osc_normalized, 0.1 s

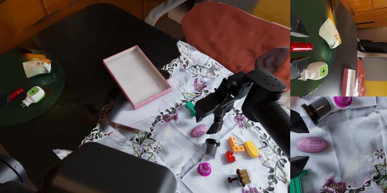R 498 -142 36, -14 10 -99, 61 79 0, 52. L 343 650 64, 87 -32 -37, -35 -94 0, 45. Camera 25 -70 876, 52 19 -83, 34 -94 0

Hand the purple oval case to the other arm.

[-0.004, -0.002, -0.022, 0.000, 0.000, 0.000, 0.03, -0.012, 0.007, 0.045, 0.000, 0.000, 0.000, 0.14]
